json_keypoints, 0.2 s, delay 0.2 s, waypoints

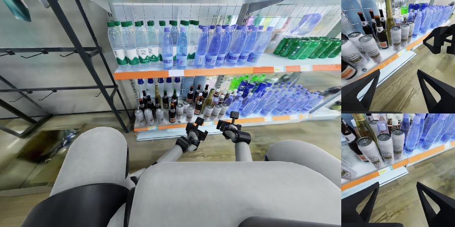R 483 -337 162, 76 -29 -58, -36 -93 1, 89. L 458 -135 164, 73 -54 -41, -59 -80 0, 89. Base. Camera 65 62 709, 70 0 -71, -1 -100 0
{"right": {"points": [392.0, -301.2, 231.5, 502.6, -285.6, 161.5, 463.8, -387.4, 162.4]}, "left": {"points": [369.5, -70.1, 212.6, 425.3, -179.1, 163.6, 490.2, -91.1, 163.7]}, "base": [0.0, 0.0, 0.000]}

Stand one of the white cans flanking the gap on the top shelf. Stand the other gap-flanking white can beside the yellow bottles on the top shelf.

{"right": {"points": [392.3, -301.4, 231.9, 502.3, -285.6, 161.3, 464.0, -387.5, 162.6]}, "left": {"points": [370.5, -70.5, 213.8, 425.1, -179.3, 163.1, 490.6, -91.7, 163.7]}, "base": [15.2, 13.0, 0.000]}
